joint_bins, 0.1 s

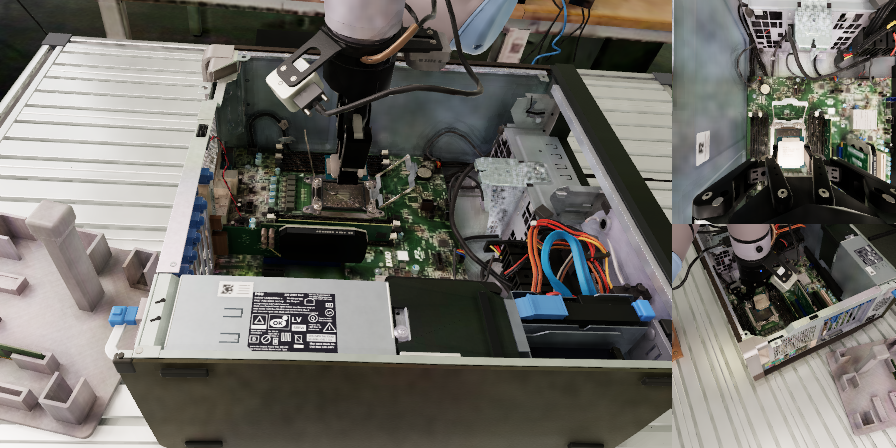R joints 57 -107 141 -125 -89 56, 329 -50 82, 0 -1 -100, 100 2 0, 44. Camera 810 -105 492, -67 7 -73, 2 100 8

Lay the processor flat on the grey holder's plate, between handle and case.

128 127 126 132 128 126 98
